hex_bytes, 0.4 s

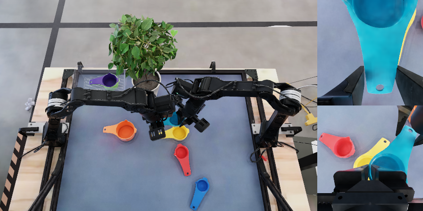R 98 916 331, -35 87 -34, -70 0 72, 4. L 6 910 339, 29 96 4, 22 -2 -98, 32. Camera 1027, 1 91 42, 100 -1 0

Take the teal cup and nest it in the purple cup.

7F77FA805800800800B2C800800800800800800FFF
